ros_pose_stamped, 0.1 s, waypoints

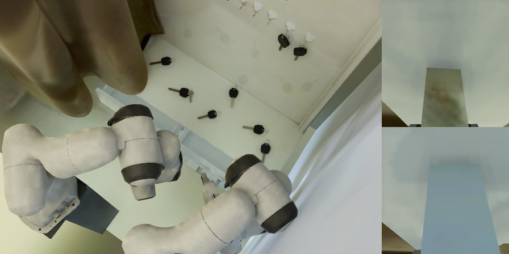R 335 -151 81, 58 81 -1, -1 0 -100, 18. L 336 190 83, 65 76 -1, -1 0 -100, 18. Camera 45 -295 1781, 24 16 -96, 57 -82 0
right_pose: {position: {x: 0.3346, y: -0.1514, z: 0.0811}, orientation: {x: -0.676, y: 0.219, z: -0.211, w: 0.671}}
right_gripper: {position: 0.0176}
left_pose: {position: {x: 0.3361, y: 0.1899, z: 0.0828}, orientation: {x: -0.665, y: 0.248, z: -0.244, w: 0.661}}
left_gripper: {position: 0.0177}

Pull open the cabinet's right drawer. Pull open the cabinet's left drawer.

right_pose: {position: {x: 0.2843, y: -0.1547, z: 0.0861}, orientation: {x: -0.674, y: 0.218, z: -0.217, w: 0.671}}
right_gripper: {position: 0.0134}
left_pose: {position: {x: 0.2834, y: 0.1907, z: 0.0828}, orientation: {x: -0.664, y: 0.247, z: -0.245, w: 0.662}}
left_gripper: {position: 0.0139}
